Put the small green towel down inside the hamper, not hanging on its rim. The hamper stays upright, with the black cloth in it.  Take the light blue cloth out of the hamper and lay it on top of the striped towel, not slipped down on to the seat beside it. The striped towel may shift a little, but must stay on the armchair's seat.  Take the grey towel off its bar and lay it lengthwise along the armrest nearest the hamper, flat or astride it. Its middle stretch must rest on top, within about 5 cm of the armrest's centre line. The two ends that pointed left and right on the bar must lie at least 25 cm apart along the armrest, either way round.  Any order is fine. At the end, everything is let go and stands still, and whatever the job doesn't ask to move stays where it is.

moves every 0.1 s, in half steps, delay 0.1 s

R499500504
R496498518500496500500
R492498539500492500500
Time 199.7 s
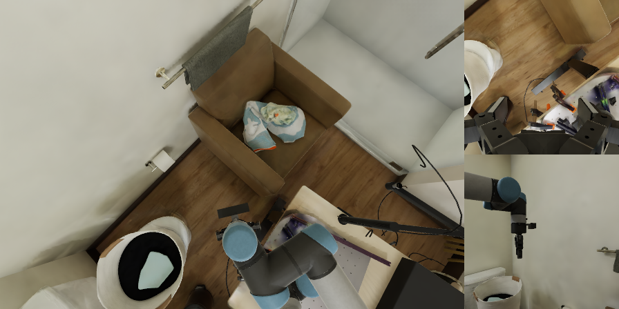C577 R502697232502600499597499523085

R487498568500486500500
R484498597500478500500
R482502629500472500500
R483506657498466501500
R487512685498462501500
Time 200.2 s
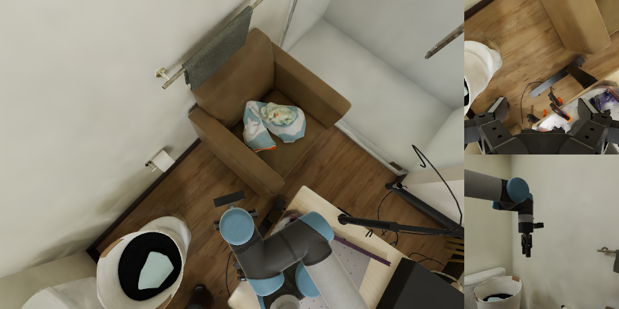C577 R500697243502600499595499531085

R494522713498456501500
R502534735499452502500
R516548756501448502500
R518542702501460502500
R531554713501458502500
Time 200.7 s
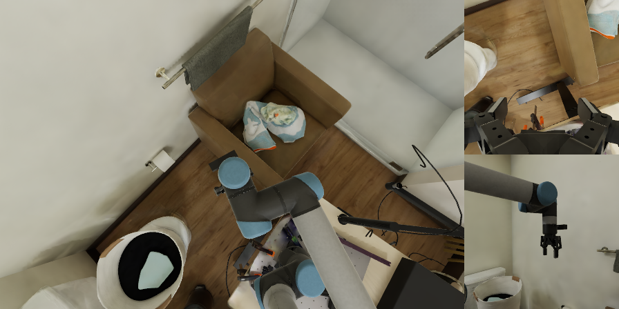C577 R499700274501600499585500552085

R546568724500456500500
R564588750498450501500
R557576700498460501500
R574592712498456501500
R592608716500454500500
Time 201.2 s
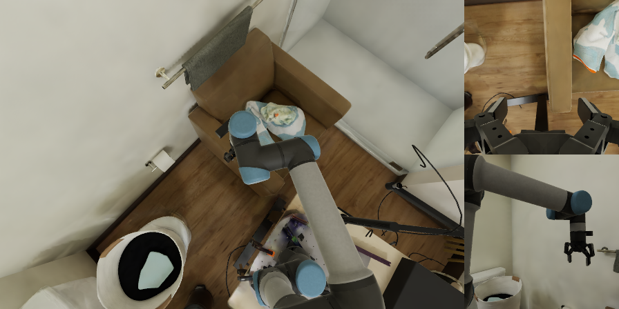C577 R505709308501600499571500570085

R576590670501464502500
R596608684501460502500
R614624689501456502500
R595604651500466500500
R612622659500462500500
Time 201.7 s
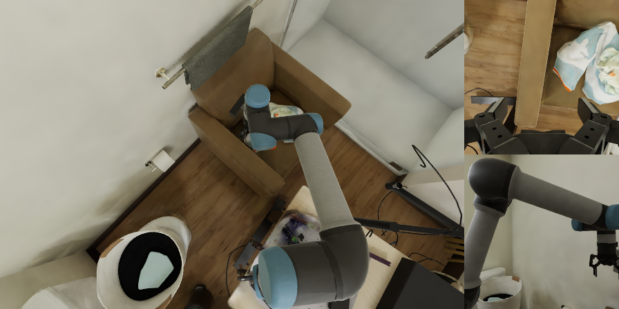C577 R518724336500600500555500584085

R627636659500460500500
R644652663500456500500
R618624626498466501500
R624630618498466501500
R627632605498466501500
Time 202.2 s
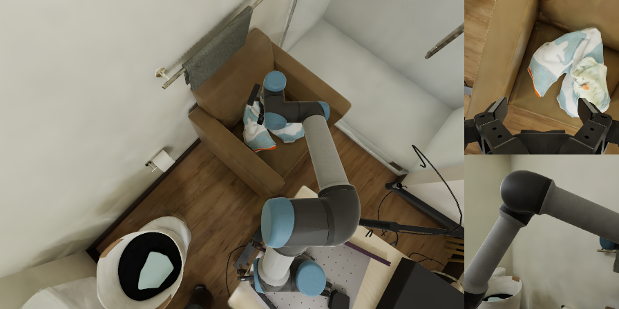C577 R536743359500600500537500593085

R630636600500466500500
R629636590500466500500
R617624577500470500500
R598604559500476500500
R573580541498482501500
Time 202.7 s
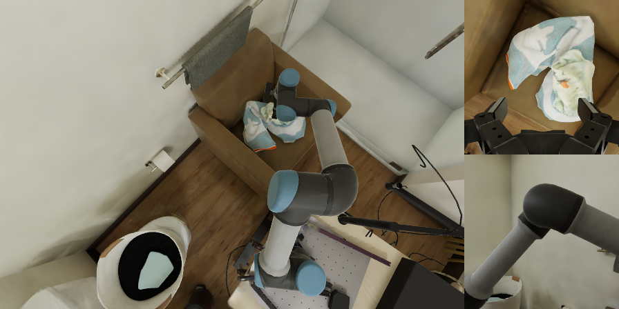C577 R554761374500600500520500598085

R548554525498490501500
R528534513
R516520506
R509512502
R504510499
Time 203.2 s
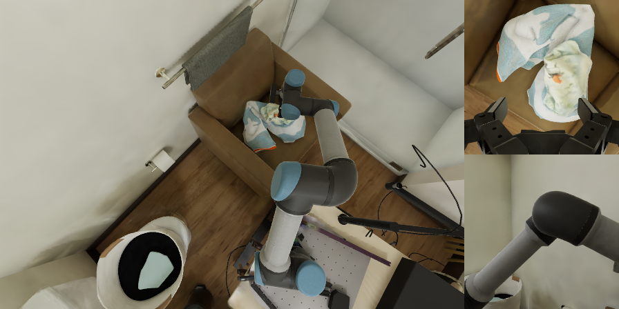C577 R561768378500600500514500599085

R501508498
R501506498
hold
hold
hold
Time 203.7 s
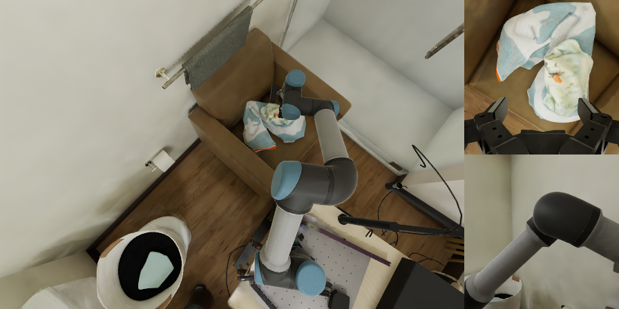C577 R562769378500600500514500599085

hold
R504518509
R521568534500498500500
R541632562500496500500
R561692581502494499500
R569720583502494499500
R561700569502494499500
R546646548
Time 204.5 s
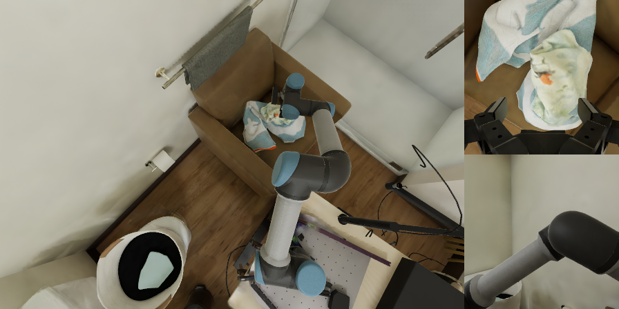C577 R568789386500600500513500599085

R528592528
R516548514
R508522508
R503508505
R501502504
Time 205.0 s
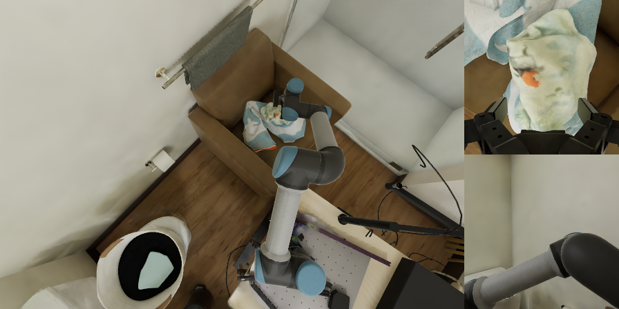C577 R572804391500600500511500599085

hold
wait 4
R500510500
R499522498
R498534499
R498540499
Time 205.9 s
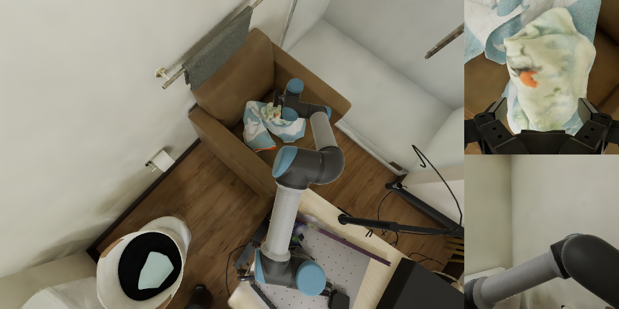C577 R572805391500600500511500599085

R498544499
R498546499
R498548499
R498538499
R498536501
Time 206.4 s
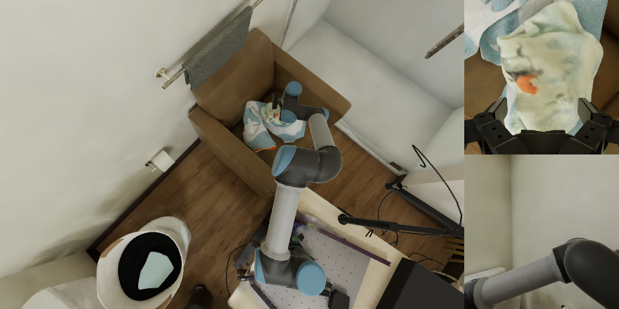C577 R572812391500600500511500599085

R498534501
R498536501
R498530501
R498522499500500500460
R498516499500500500460
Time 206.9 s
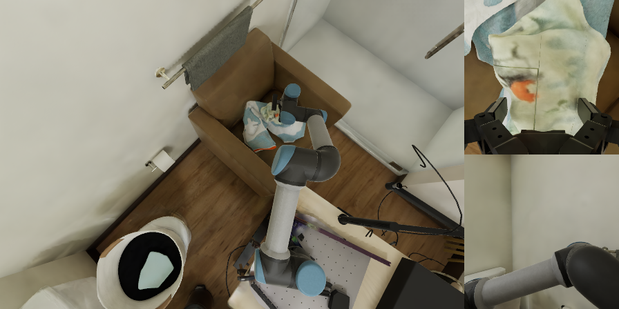C577 R572816391500600500511500599085

R498510499500500500460
R498506499
R498506499498500501460
R498506499498500501460
R497506497498500501460
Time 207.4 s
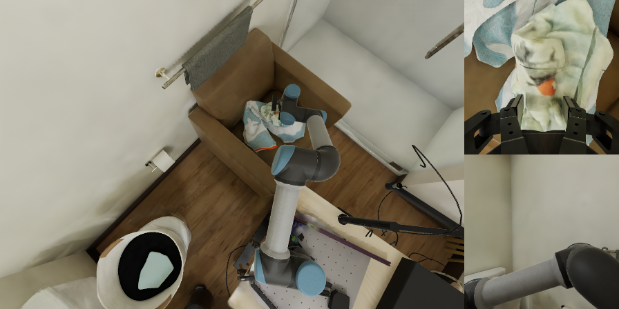C577 R572817391500600501511499599046

R497506497498500501460
R497506495498500501462
R497508495498500501474
R497508495498500501478
R497508495498500501478
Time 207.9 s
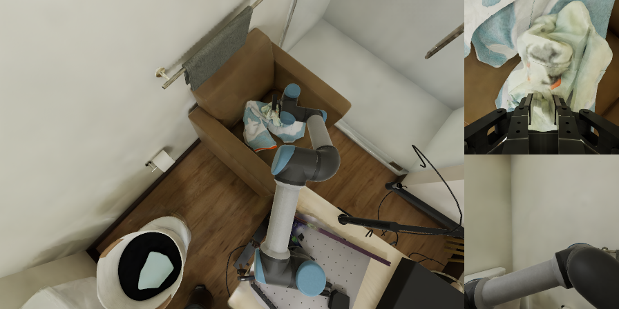C577 R572817392500600500511500599022

R497508495498500501478
R497508495
R497508495
R497508495
R497508495
R497496495
R497482495
R497472495
R497462495
R497454497
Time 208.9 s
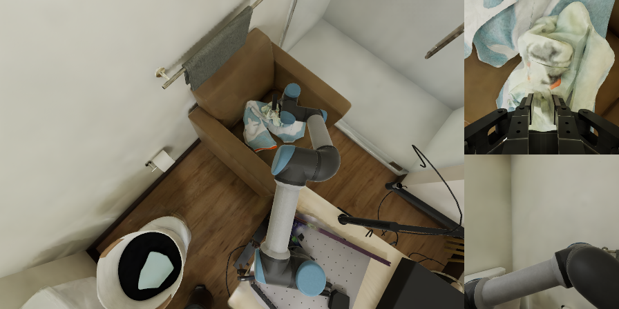C577 R572816391500600500511500599020

R497452497500500500481
R497460497500500500486
R497472497500500500490
R497480497500500500490
R498488499500500500490
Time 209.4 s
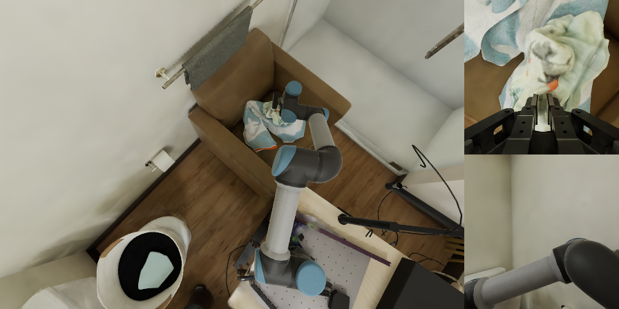C577 R572811391500600500511500599010

R498490499
R498492499
R498492499
R498494499
R498496499
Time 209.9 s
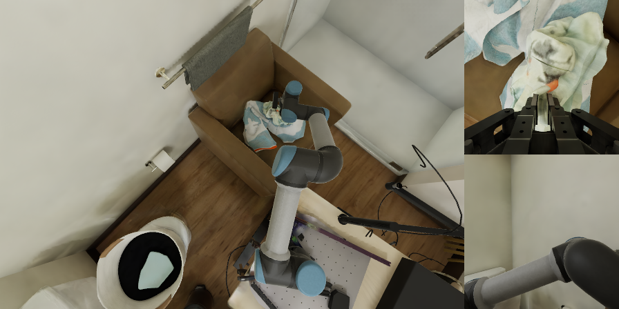C577 R572810391500600500511500599010

hold
hold
hold
R487488499
R459452492500496500490
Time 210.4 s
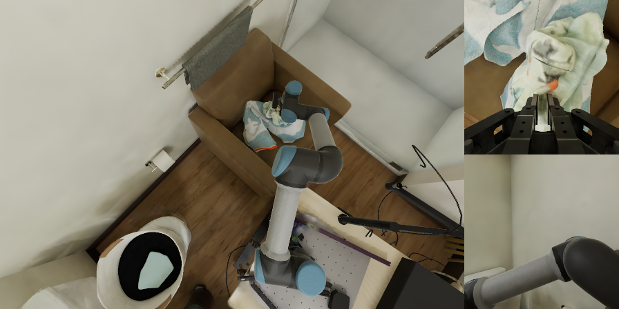C577 R572809391500600500511500599010

R415398475500492500490
R365336451500486500490
R319280417500480500490
R346314425500484500490
R323288391500480500490
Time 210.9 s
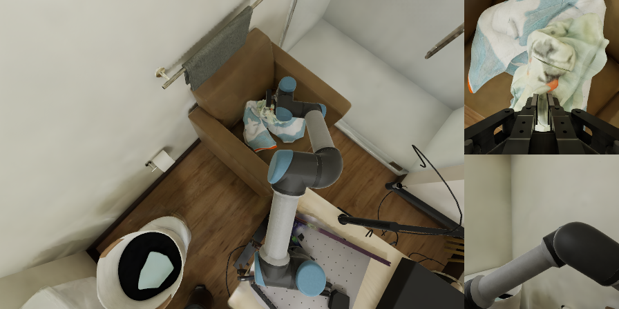C577 R558792386500600500506500600010

R370344414500486500490
R346316377500482500490
R383362402500486500490
R360332361500482500490
R346316323500480500490
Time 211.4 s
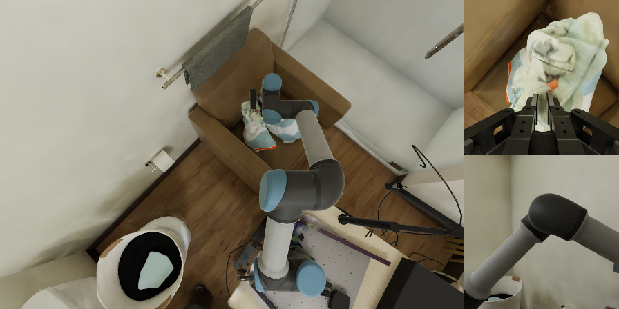C577 R535765371500600500497500600010

R376352351500484500490
R373348324500482500490
R386360319500482500490
R400374324500484500490
R422400351500486500490
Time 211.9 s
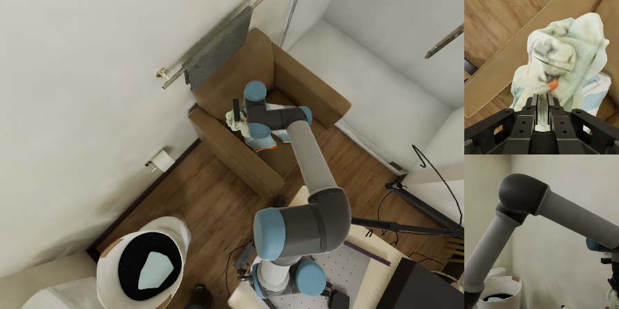C577 R515741347500600500488500599010

R448434396500490500490
R471462437
R486482469
R494492485
R499498496
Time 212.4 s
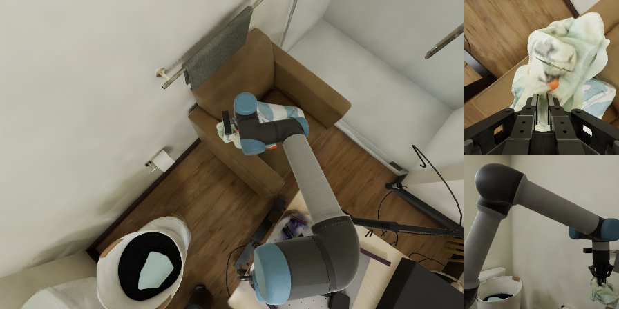C577 R507731331500600500483500599010

hold
R502504506
R502504506
R502504506
R502504506
R502504506
R503504505
R503502503
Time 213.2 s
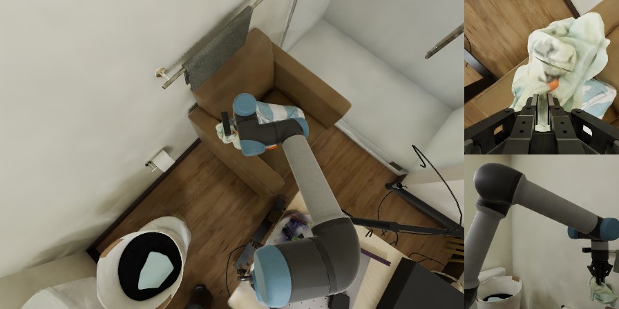C577 R507731331500600500483500598010

hold
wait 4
R487500497
R450500492500494500490
R395500480500484500490
R325500463500474500490
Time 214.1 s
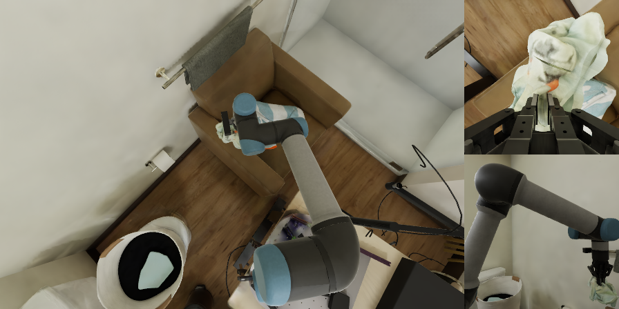C577 R506731331500600500482500598010

R253500434500462500490
R288502440500468500490
R240504407500460500490
R302504424498470501490
R248506382498460501490
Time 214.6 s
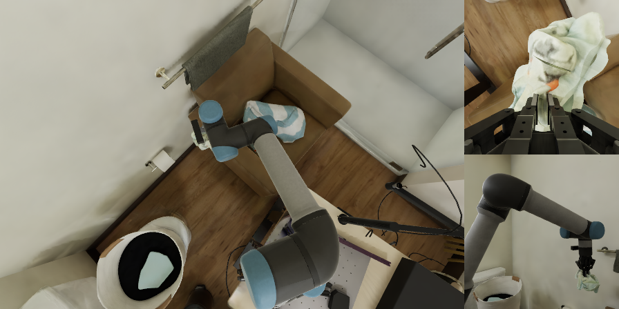C577 R476731324500600501467500594010

R305506402498468501490
R243508348500458500490
R299506373500468500490
R241510309500456500490
R302510343499466498490
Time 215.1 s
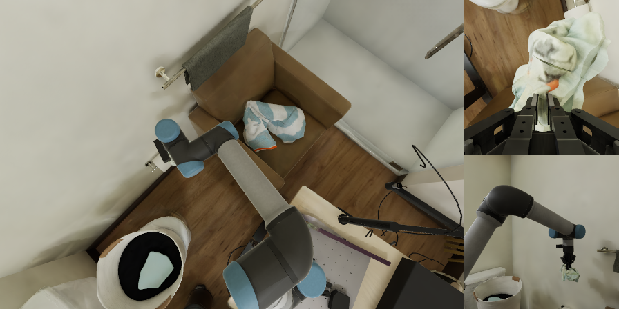C577 R442732307500600500450500586010

R252514273499456498490
R311512316499466498490
R361510357499474498490
R326512293500466500490
R368510334500472500490
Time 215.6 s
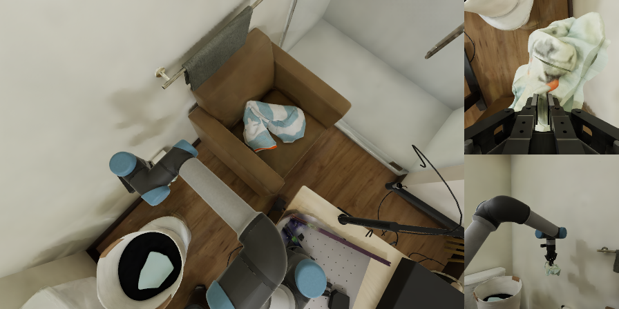C577 R412733281500600500435500576010

R319516244498460501490
R360514289498468501490
R335520210498458499490
R378516270499468498490
R367520204499460498490
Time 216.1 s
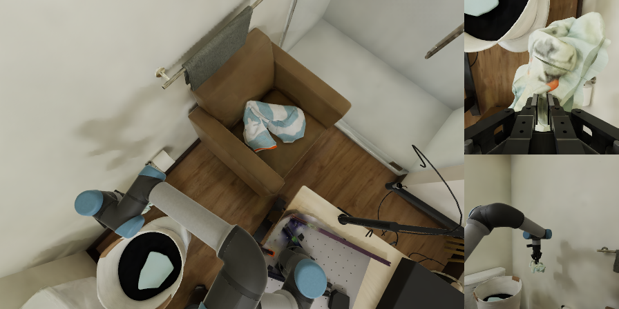C577 R389735250500600500422500563010

R404516269499470498490
R401520218500464500490
R431516283500472500490
R434518247500468500490
R443520234500468500490
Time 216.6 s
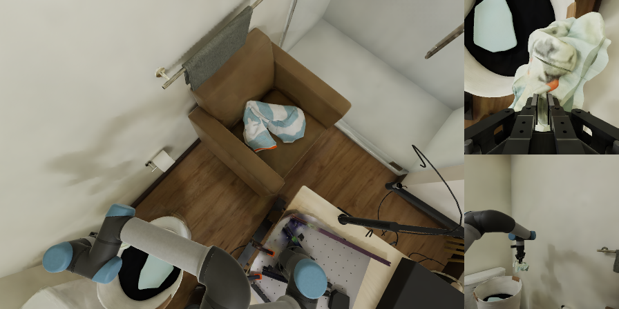C577 R373737213500600500413500548010

R458516286499474498490
R468516298499476498490
R480512344499482498490
R489510389499488498490
R496508429500492500490
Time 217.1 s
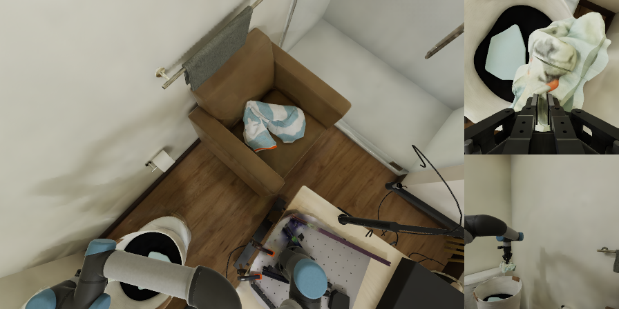C577 R366739182500600500407500537010

R500506459
R500504475
R500504485
R501504489
R502504491
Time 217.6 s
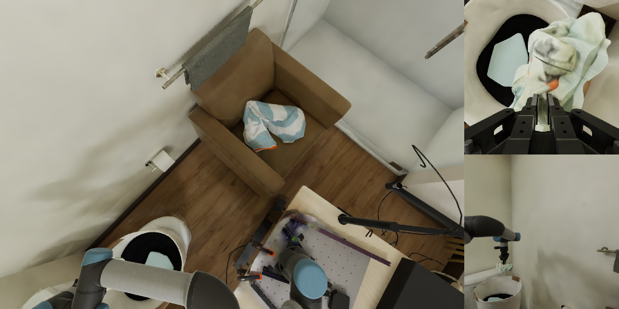C577 R365739176500600500406499534010

R501502496
hold
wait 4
R496526501
R486596504
R480690503
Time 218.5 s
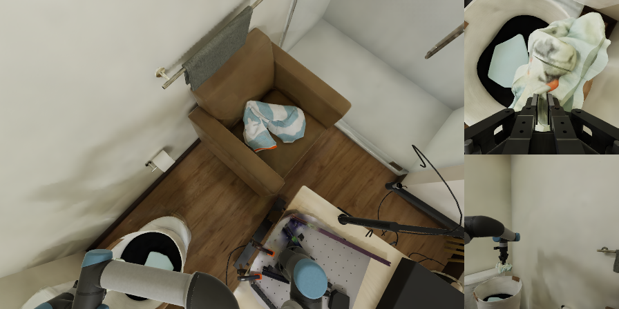C577 R365741175500600500406500534010

R482780503
R486744504
R501776502
R506702500
R516710500
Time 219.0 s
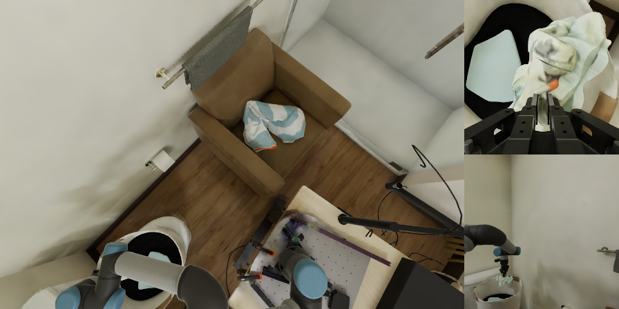C577 R363774175500600500406500534010

R520678499
R516632500
R513586501
R506548500
R504524501
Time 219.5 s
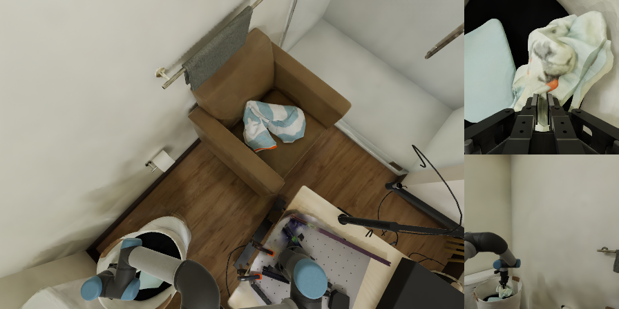C577 R365798175500600500406500534010

R502510501
R501504502
hold
hold
hold
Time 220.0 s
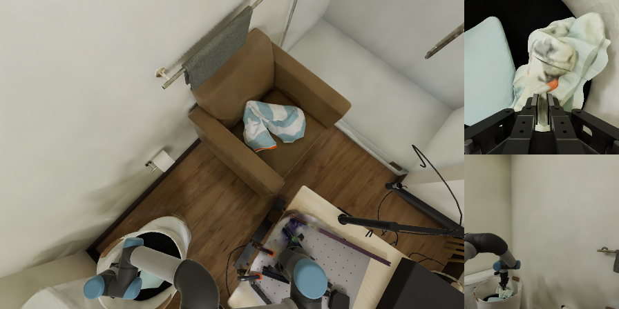C577 R366800175500600500406500534010

R500500500500500500540
R500500500500500500540
R500500500500500500540
R500500500500500500540
R500500500500500500534
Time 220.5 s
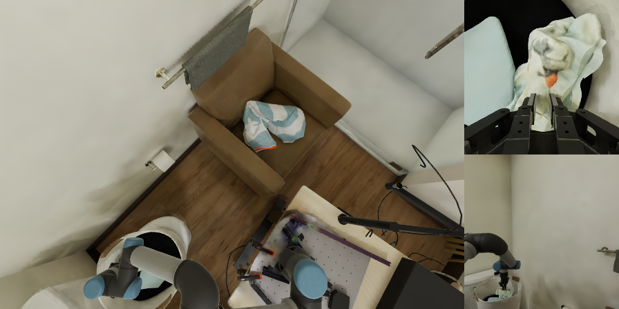C577 R366800175500600500406500534024

R500500500500500500520
R500500500500500500506
hold
hold
hold
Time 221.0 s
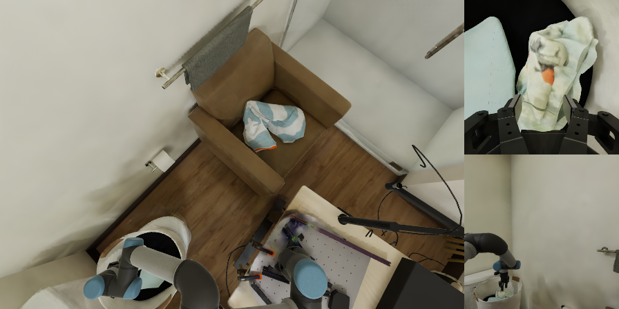C577 R366800175500600500406500534051

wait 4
R500488500
R500476500
R500464500
R498452501
R498444501
R498440501
R498438501
R498436501
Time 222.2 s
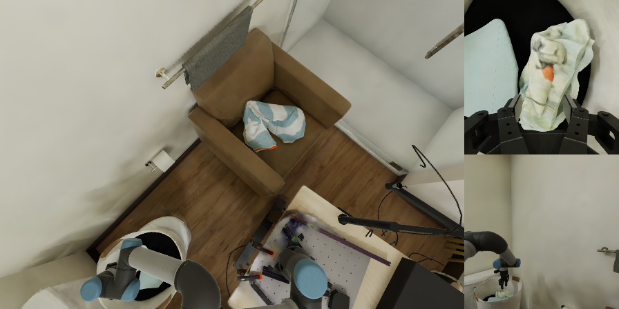C577 R366795175500600500406500534051

R496436501
R496436501
R496448501
R496460501
R496470501
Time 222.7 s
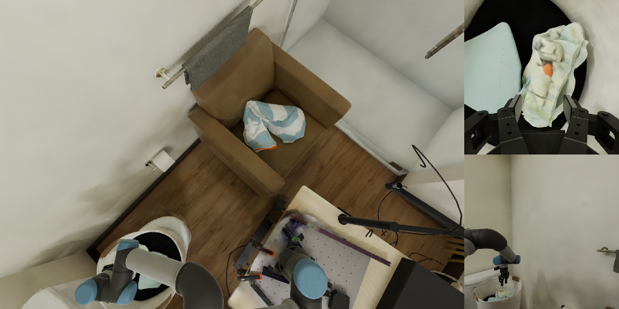C577 R366788175501600500406501534051

R496476501
R496480501
R496482501
R496486501
R496490501
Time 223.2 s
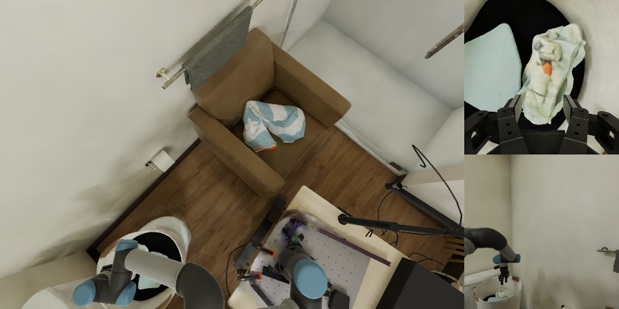C577 R366786175500600500406500534051

R498494501
hold
hold
hold
hold
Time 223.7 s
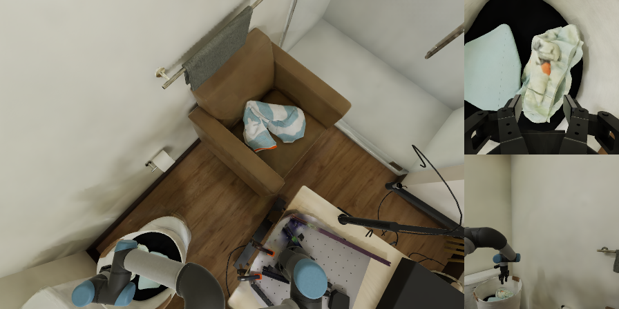C577 R366785175500600500406500534051

hold
R500504500499502498500
R504506501499508498500
R509510504499516498500
R519516508500526500500
R526522512500538500500
R535524514500548500500
R539526517500558500500
